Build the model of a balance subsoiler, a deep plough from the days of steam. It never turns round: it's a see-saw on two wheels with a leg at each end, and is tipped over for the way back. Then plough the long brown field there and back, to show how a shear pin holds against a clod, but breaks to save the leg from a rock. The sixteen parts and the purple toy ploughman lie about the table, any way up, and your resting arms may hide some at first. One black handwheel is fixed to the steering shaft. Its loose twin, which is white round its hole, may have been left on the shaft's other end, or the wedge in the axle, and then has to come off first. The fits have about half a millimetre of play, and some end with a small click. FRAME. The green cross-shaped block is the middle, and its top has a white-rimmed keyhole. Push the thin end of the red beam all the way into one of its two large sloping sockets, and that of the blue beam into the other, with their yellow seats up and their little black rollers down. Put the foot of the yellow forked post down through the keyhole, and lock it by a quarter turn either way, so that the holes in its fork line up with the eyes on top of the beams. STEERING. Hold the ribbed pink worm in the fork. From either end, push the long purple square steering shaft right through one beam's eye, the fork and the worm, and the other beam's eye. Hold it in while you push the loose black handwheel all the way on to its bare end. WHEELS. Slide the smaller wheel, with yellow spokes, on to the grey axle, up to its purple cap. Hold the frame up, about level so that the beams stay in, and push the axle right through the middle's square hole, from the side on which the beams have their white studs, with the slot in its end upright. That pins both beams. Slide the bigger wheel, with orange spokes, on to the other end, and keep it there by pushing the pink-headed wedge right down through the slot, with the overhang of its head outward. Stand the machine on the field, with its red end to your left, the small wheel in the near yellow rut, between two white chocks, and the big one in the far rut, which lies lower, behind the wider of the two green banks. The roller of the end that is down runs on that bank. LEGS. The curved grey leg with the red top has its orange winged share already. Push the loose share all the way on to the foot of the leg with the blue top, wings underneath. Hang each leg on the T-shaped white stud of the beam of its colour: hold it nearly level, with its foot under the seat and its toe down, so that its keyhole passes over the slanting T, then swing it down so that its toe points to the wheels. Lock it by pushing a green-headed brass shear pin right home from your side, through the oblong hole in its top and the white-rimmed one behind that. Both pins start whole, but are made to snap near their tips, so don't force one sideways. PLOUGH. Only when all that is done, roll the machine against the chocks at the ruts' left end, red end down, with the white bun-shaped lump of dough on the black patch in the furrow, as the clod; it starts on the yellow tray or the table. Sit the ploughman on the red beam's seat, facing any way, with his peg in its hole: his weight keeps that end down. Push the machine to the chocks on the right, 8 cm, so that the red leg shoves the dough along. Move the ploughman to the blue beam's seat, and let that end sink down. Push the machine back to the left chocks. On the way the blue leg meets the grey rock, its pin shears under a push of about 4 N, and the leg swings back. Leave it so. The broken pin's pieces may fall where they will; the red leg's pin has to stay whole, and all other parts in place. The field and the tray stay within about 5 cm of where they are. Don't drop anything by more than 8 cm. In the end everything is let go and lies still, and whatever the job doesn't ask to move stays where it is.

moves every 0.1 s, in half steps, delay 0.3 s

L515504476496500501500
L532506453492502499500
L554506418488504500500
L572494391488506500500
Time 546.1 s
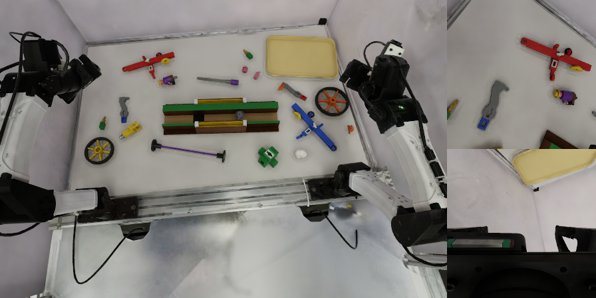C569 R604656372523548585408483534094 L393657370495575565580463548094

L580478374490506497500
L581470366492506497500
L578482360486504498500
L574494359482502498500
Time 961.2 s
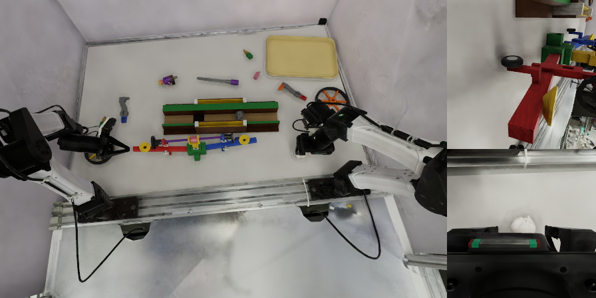C569 R571710325488599501401488493065 L415704328587550505550413502000

R485518506
R487516506
R487514506
R488514502
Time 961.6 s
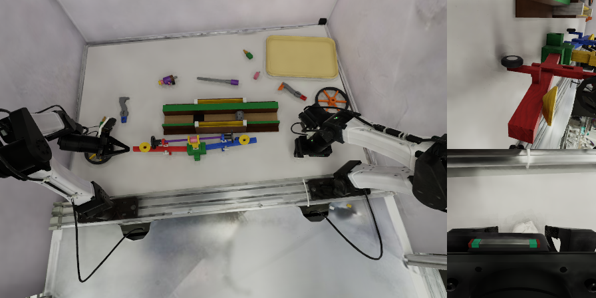C569 R571716325488599500401488493065 L415704328587550505550413502000

R488516502
R488516502
R488512502
R490508501
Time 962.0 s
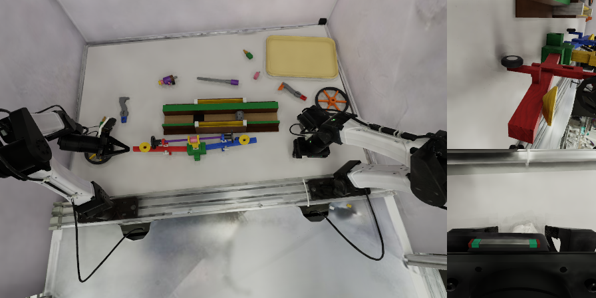C569 R570718325488599501401488493065 L415704328587550505550413502000

R492504503500500502500
R492502503
R494502501
R494498501
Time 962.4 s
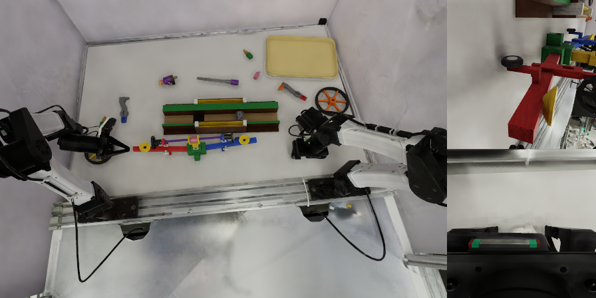C569 R570720325488599501401488493065 L415704328587550505550413502000

R494498501
R494498501
R494498501
R494498501
R494498501
R494498501
R496498503
R496498503
R496498503500500502495
R496498503500500502495
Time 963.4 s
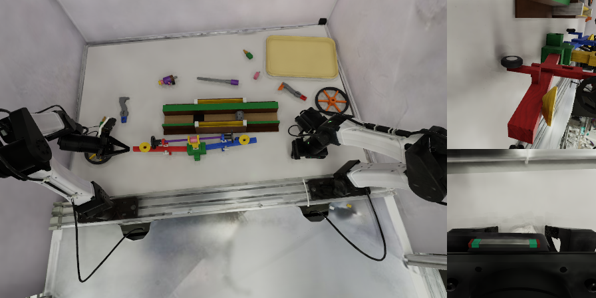C569 R570720325488599501401488493065 L415704328587550505550413502000

R496498503500500502495
R496498503500500502495
R496498503500500502495
R496498503500500502495
R498498502502500502495
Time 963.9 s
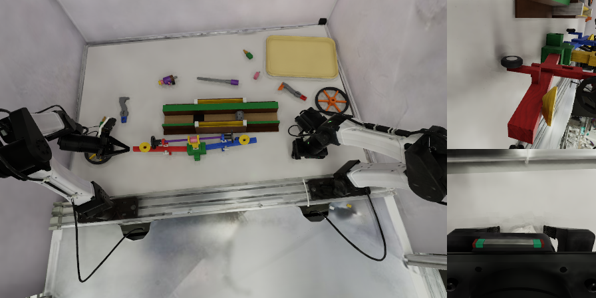C569 R570721325488599501401488493059 L415704328587550505550413502000

R498498502502500502495
R500498502502500500495
R502498500500500500495
R504500499500500500495
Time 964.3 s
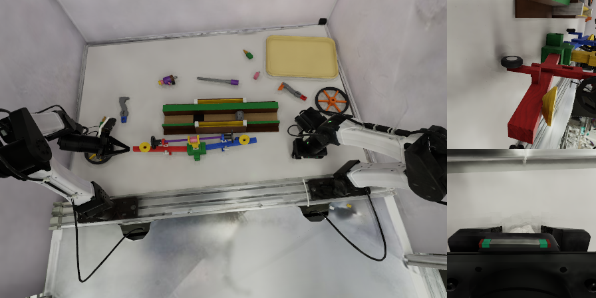C569 R569721325487599501401487493052 L415704328587550505550413502000

R502498500500500500495
R502498500500500500495
R504500499500500498495
R502500500500500498495
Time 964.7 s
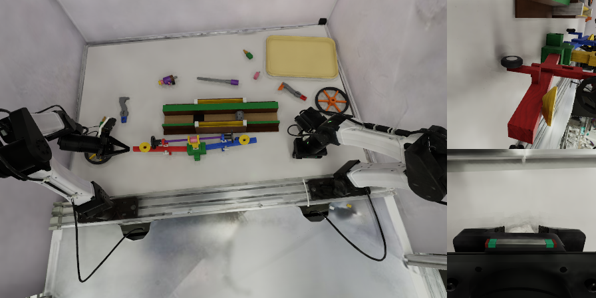C569 R569721326487599501401487493046 L415704328587550505550413502000

R502500500500500498495
R502500500500500500495
R502500500500500500495
R502500500500500500495
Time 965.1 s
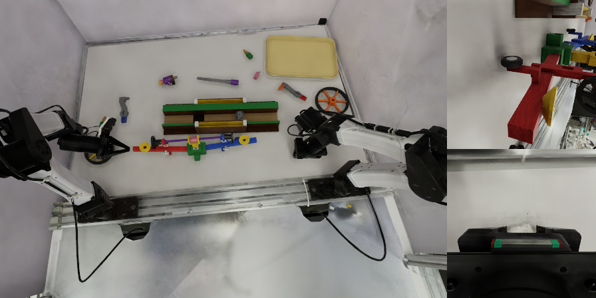C569 R569720326486599502401487493040 L415704328587550505550413502000

hold
hold
hold
hold
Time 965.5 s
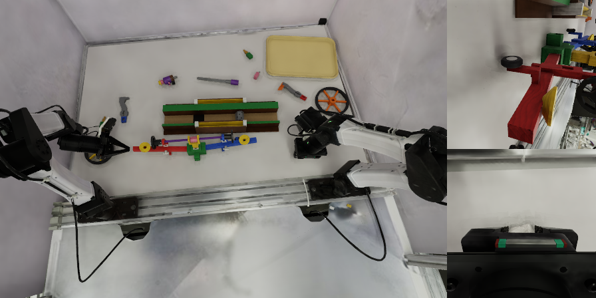C569 R569720326486599502401487493036 L415704328587550505550413502000

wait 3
R492474501501500504500
R483448506501500508500
R474420516501500508500
R465402523499500506500
R441400540496502503500
R421402555494502503500
